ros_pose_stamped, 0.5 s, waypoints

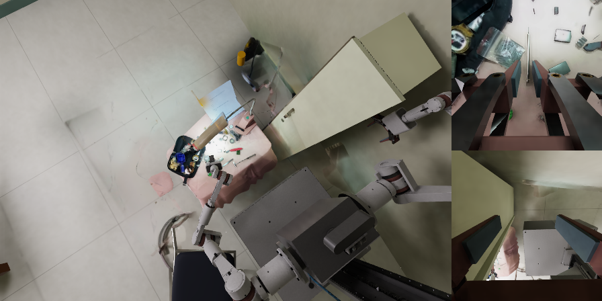R 187 -482 420, 1 -1 -100, -100 3 -1, 78. L 576 160 18, 36 -14 -92, -35 -93 0, 17. Camera 305 258 1436, 19 -14 -97, -57 -82 0
right_pose: {position: {x: 0.1870, y: -0.4818, z: 0.4202}, orientation: {x: -0.696, y: 0.718, z: -0.008, w: 0.000}}
right_gripper: {position: 0.0782}
left_pose: {position: {x: 0.5758, y: 0.1603, z: 0.0182}, orientation: {x: 0.964, y: -0.177, z: 0.193, w: 0.035}}
left_gripper: {position: 0.0172}

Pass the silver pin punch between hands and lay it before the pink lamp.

right_pose: {position: {x: 0.1870, y: -0.4818, z: 0.4202}, orientation: {x: -0.696, y: 0.718, z: -0.008, w: 0.001}}
left_pose: {position: {x: 0.5766, y: 0.1609, z: 0.0184}, orientation: {x: 0.964, y: -0.177, z: 0.194, w: 0.034}}
left_gripper: {position: 0.0000}
